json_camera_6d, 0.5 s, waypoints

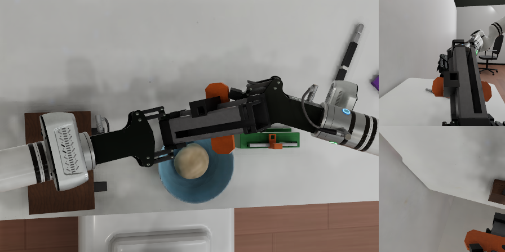R 73 -50 668, -96 -29 0, -27 90 33, 0. L -28 8 683, 89 -21 41, 21 98 5, 44. Camera 854, 22 1 -98
{"right": {"position": [0.073, -0.050, 0.668], "rotation": [0.098, -0.312, 0.945, -0.272, 0.905, 0.327], "gripper": 0.000}, "left": {"position": [-0.028, 0.008, 0.683], "rotation": [0.415, -0.044, -0.909, 0.208, 0.977, 0.047], "gripper": 0.044}}

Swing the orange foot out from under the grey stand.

{"right": {"position": [0.068, -0.054, 0.671], "rotation": [0.100, -0.317, 0.943, -0.261, 0.907, 0.332], "gripper": 0.000}, "left": {"position": [-0.028, 0.008, 0.683], "rotation": [0.419, -0.042, -0.907, 0.209, 0.977, 0.052], "gripper": 0.000}}
